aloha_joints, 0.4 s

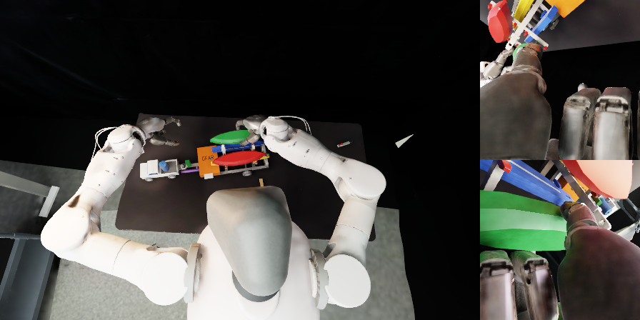R joints 92 -26 -7 81 -72 16 -21, 519 52 191, -13 37 -92, -98 -20 6, 54, tips -48 -67 196, -46 -134 200, -20 -80 98, 0 -81 92, 18 -88 81. L joints 104 -77 -21 88 -74 14 13, 494 324 238, 3 -53 -85, 100 6 0, 71, tips -51 59 193, -50 145 199, -16 79 100, 3 80 94, 21 85 83. Camera 67 45 1156, 34 1 -94, 4 -100 0
[1.813, -1.339, -0.374, 1.534, -1.290, 0.239, 0.227, 0.75, -0.051, 0.059, 0.193, -0.050, 0.145, 0.199, -0.016, 0.079, 0.100, 0.003, 0.080, 0.094, 0.021, 0.085, 0.083, 1.613, -0.449, -0.126, 1.406, -1.254, 0.276, -0.360, 0.57, -0.048, -0.067, 0.196, -0.046, -0.134, 0.200, -0.020, -0.080, 0.098, 0.000, -0.081, 0.092, 0.018, -0.088, 0.081]

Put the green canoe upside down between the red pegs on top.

[1.850, -1.362, -0.399, 1.477, -1.455, 0.322, 0.193, 0.78, -0.051, 0.060, 0.193, -0.050, 0.145, 0.199, -0.016, 0.079, 0.100, 0.003, 0.080, 0.094, 0.021, 0.085, 0.083, 1.639, -0.442, -0.164, 1.408, -1.237, 0.257, -0.358, 0.43, -0.049, -0.067, 0.196, -0.046, -0.134, 0.200, -0.020, -0.080, 0.098, 0.000, -0.081, 0.092, 0.018, -0.088, 0.081]
